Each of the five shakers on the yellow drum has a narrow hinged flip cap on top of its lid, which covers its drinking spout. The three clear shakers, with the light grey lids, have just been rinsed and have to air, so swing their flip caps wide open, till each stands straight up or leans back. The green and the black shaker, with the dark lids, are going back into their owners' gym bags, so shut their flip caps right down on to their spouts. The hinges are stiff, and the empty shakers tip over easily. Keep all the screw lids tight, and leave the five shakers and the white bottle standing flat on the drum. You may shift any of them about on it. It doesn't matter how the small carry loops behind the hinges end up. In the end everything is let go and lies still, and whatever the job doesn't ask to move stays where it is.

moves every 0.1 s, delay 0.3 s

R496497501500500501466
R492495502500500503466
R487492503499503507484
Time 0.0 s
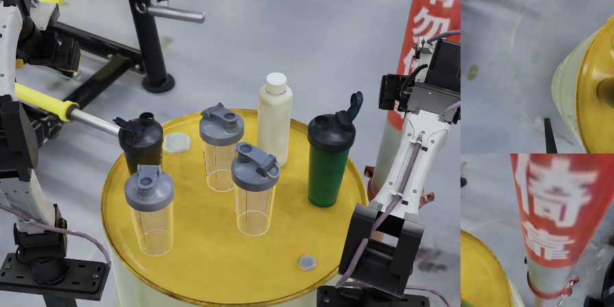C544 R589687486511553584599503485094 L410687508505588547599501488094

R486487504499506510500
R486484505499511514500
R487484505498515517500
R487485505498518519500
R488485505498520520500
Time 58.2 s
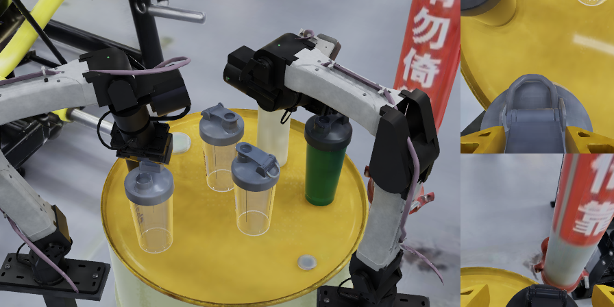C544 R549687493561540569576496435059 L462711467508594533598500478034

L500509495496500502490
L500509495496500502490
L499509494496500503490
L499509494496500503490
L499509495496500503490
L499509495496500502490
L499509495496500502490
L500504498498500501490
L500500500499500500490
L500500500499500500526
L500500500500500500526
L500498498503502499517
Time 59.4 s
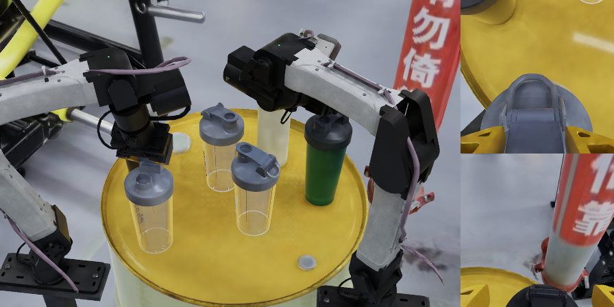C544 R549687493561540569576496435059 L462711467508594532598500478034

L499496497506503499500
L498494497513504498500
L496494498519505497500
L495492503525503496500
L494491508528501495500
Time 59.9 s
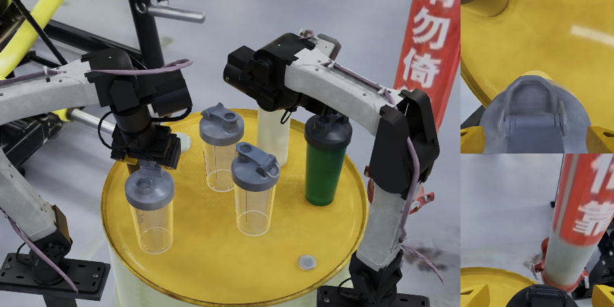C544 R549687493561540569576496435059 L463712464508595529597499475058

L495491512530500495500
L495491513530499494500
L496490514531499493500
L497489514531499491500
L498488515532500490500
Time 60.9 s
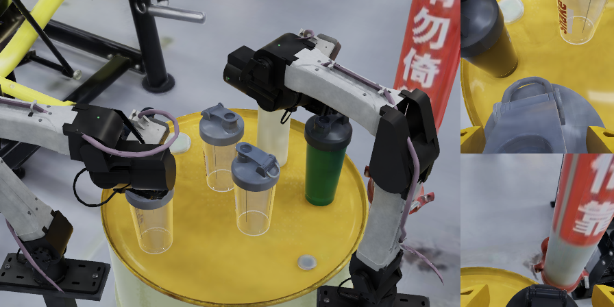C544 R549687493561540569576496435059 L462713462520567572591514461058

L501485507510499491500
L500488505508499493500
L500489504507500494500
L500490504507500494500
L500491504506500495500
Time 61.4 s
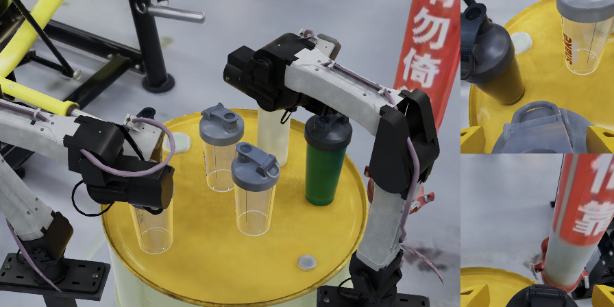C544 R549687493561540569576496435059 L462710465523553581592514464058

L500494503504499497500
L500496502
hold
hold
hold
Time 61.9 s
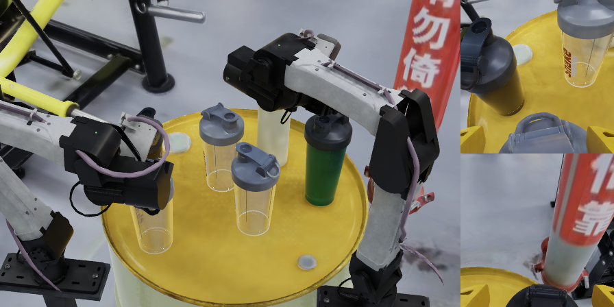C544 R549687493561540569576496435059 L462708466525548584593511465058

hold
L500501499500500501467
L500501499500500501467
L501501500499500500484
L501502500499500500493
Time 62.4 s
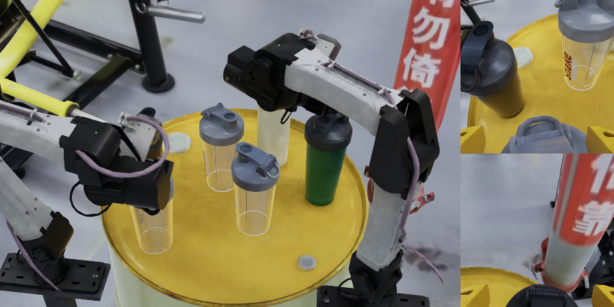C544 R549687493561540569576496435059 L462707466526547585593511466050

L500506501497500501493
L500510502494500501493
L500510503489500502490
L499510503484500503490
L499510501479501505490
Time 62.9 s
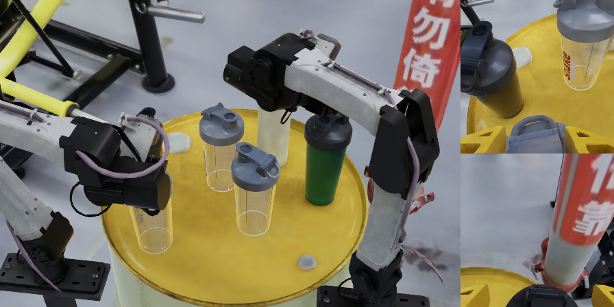C544 R549687493561540569576496435059 L463707466526546585593511465033

L501510498475503507504
L503510495473505508500
L503511494472506508490
L504512493472507508490
L505512492472507508490
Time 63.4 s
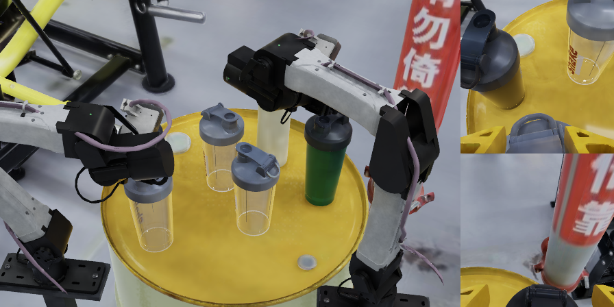C544 R549687493561540569576496435059 L462708470521559578595507469033

L505512491472508507504
L505512491472508507500
L504512491472508507490
L505512490472508507490
L504513490472508506490
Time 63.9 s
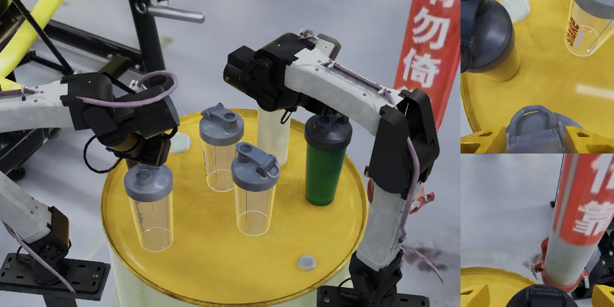C544 R549687493561540569576496435059 L463708472517579559595503469033

L503513490472508506504
L503513491472507506500
L503513491473507506490
L503514492473507506490
L502514492473506506490
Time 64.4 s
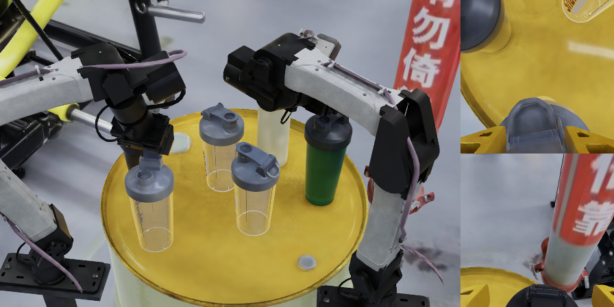C544 R549687493561540569576496435059 L463710473513593533595498467033

L502514493475506505504
L501513494478505504500
L501512495485504503490
L501512496490504503490
L501511497493503502504
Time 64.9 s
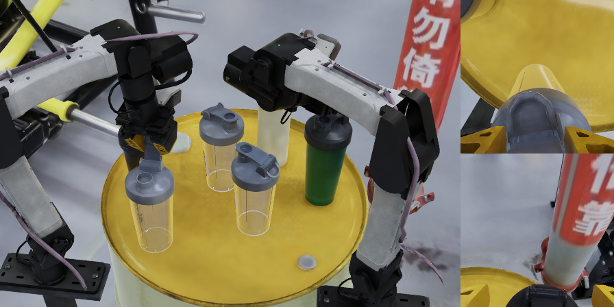C544 R549687493561540569576496435059 L464711473508600505594494466033

L501511499494502503500
L501511499495502503490
L501511499495502502490
L501511499495501502504
L501511499496501502500
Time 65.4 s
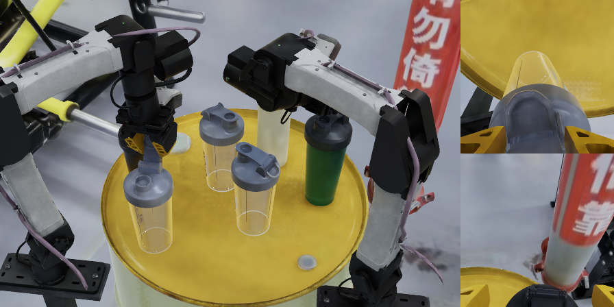C544 R549687493561540569576496435059 L464712471507600497593492465033

L500511499496501502490
L500511499495501502490
L500511499495501502490
L501510499496501502504
L500511499496501502500
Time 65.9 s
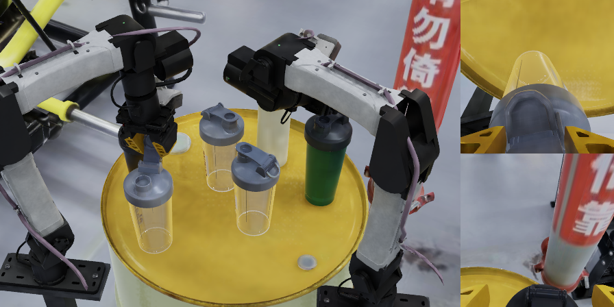C544 R549687493561540569576496435059 L464712471507600497593492464033

R497501499500498500500 L500505500497501501490
R495501498499496500500 L500500501499500500490
R490502499497491500500 L500500501499500500527
R484504498496486500500 L500499501499500500527
R478506497493481499500 L501494502501500497517
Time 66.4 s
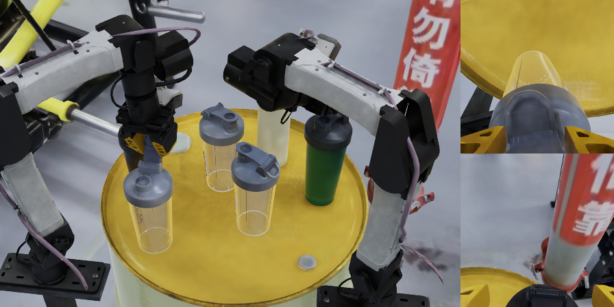C544 R549687493560540569576496435059 L464712471507600497593492464033

R476509497490478498500 L502488503503500495500
R474511498488476496500 L502477504506500491500
R473513499487475495500 L503467504508500487500
R472514499488475495500 L500454504511500483500
R472515499489474495500 L496448503513500481500
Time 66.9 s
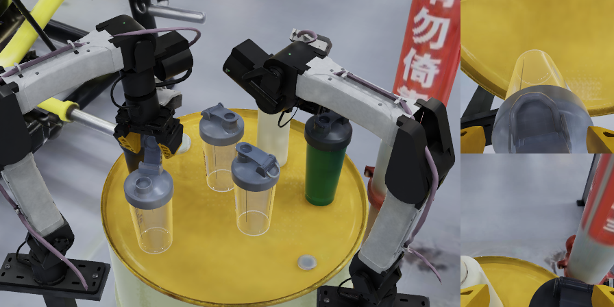C544 R542687494545543578586502450059 L463712471507600497593493464059

R478514498490479496500 L496457502511500484500
R478514498491478496500 L496463507510500487500
R474514500492477498500 L495467513510499489500
R472515501491474498500 L493470515509499491500
R472516501491473498500 L491473513508500493500
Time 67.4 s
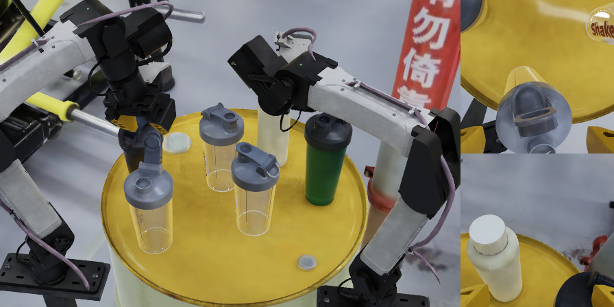C544 R533689496524549584597497474059 L463698473523597511591482464059

R472517501492472498500 L493479508506501494500
R471517501493472499500 L496485503504502495500
R471518500493471499500 L499489500503503496500
R470518500493471499500 L500489499502502496500
R470518499493470500500 L500489499502502496500
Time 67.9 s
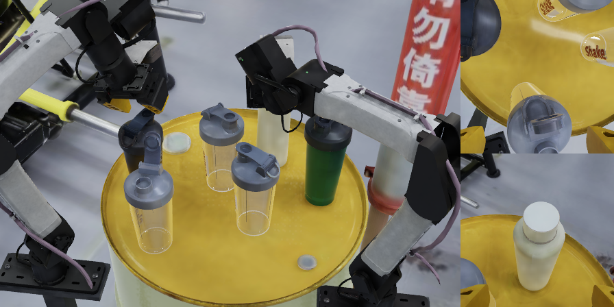C544 R523693498500554584600497502059 L460691478528594519592479465059

R469516498494470501500 L500489499502501495500
R469518497494469501500 L500492499502501496500
R469518496495471501500 L501494499501501497500
R473517496495475501500 L502496499
R475518495495478501500 L502499500
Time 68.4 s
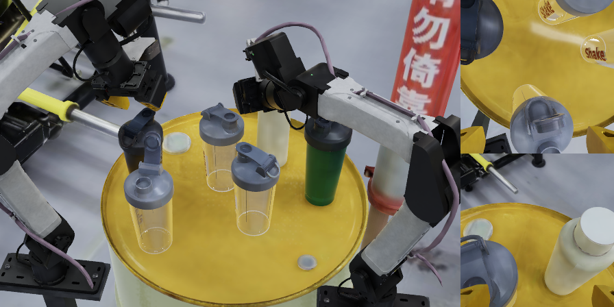C544 R514697500475558577595498533059 L460689479529593520591479464059

R478517495496481501500
R480515495496483501500
R483514495496485501500
R484512496496486501500
R484511496497486502500
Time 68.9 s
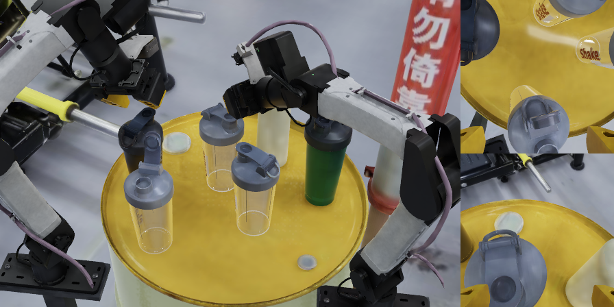C544 R507699501457559568584500554059 L460688478532593520590477463059

R483510496498486502500
R486508496498489502500
R489509495497492501500
R492510496497494501500
R493509497497495501500
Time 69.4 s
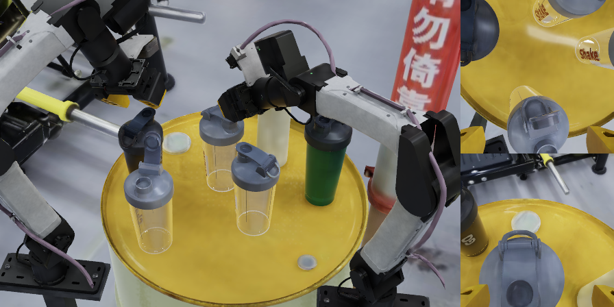C544 R503701500448559562577501564059 L460688478532593520590477463059

R494509498497496501500
R494509498497496501500
R496508498497497501500
R497505498
R498502499
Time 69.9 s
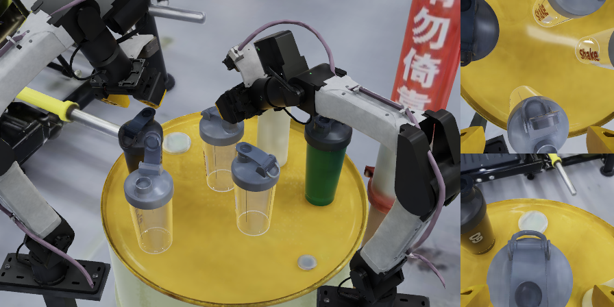C544 R501701500445559559574502567059 L460688478532593520590477463059

hold
hold
hold
hold
R497508502500500499500
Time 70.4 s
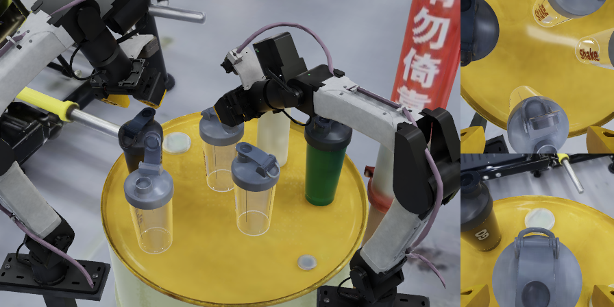C544 R500703499443560556572504569059 L460688478532593520590477463059

R493516504499500498500
R491521506498500498500
R491520507
R492514505
R493510503
R494507501
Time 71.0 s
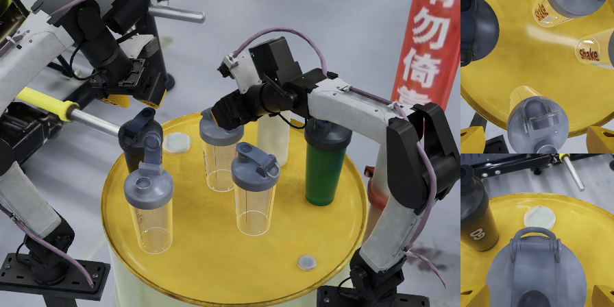C544 R498708501444561555572504569059 L460688478532593520590477463059

R494506502
R493505503
R493505503501500500500
R492504503
R493502502
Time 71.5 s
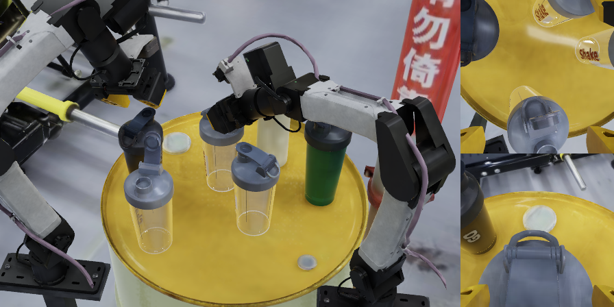C544 R496712503443561555572504569059 L460688478532593520590477463059

R495503500
R497501499
R497498499
R497498499
R497498499
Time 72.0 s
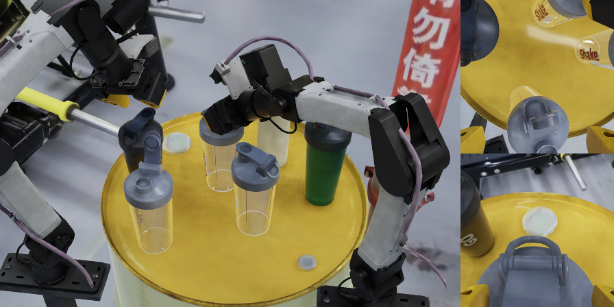C544 R495714505443561555572504570059 L460688478532593520590477463059

R498498499
R499498500
hold
R500498501
R500498501
hold
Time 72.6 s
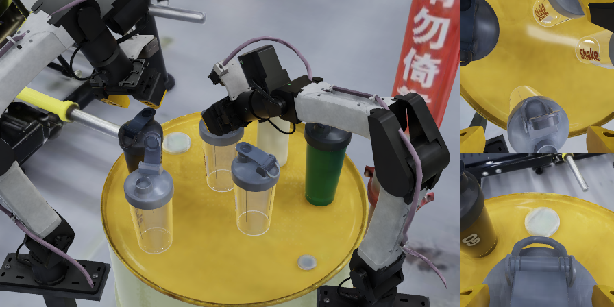C544 R494714504443561555571504570059 L460688478532593520590477463059

R500498501
hold
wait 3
R499498500501500501462
R499499500501500501462
R500499500501500501482
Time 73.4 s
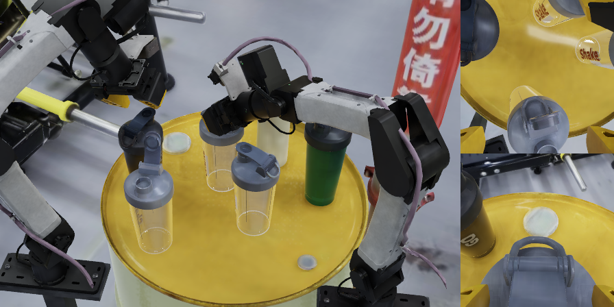C544 R494714504443561555572503570059 L460688478532593520590477463059

R500501499500500500489
R501506499498500498489
R501510500496500496489
R501511500496500496490
R501509500493500493490
R501508499489500490490
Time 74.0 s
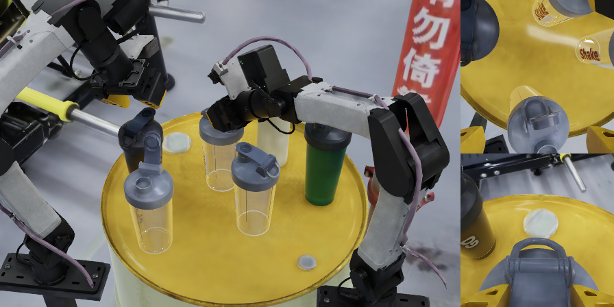C544 R494714505443561556572503569034 L460688478532593520590477463059

R500507500487500487490
R499507501486499486490
R499507501485499485490
R499507501485499485490
R498507501486499485490
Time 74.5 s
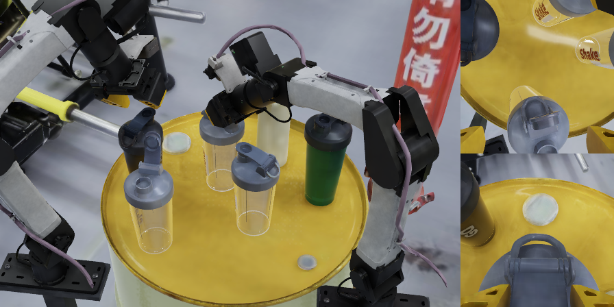C544 R494713505450572548573504569034 L460688478532593520590477463059

R498507501486499486490
R498508501487499487490
R499508501488499488490
R499508501490499489490
R499508501491499490490
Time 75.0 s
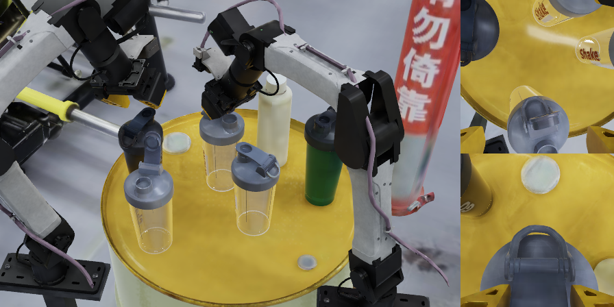C544 R494713505466588532573504568034 L460688478532593520590477463059

R500508500494499493490
R500508501496499496490
R501509499497499497490
R502509499497499497490
R502509499497499497490
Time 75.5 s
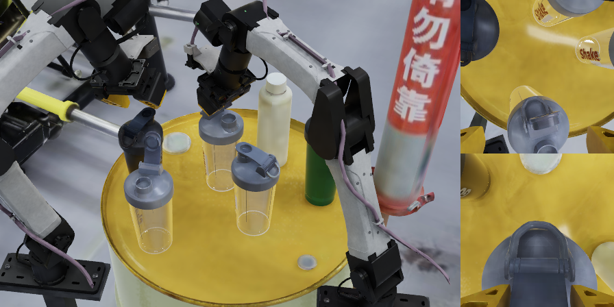C544 R493713505476594522573503568034 L460688478532593520590477463059

R502509499497499497490
R502509499498499497490
R502509499498499498490
R502509499498500498490
R502508498498500498490
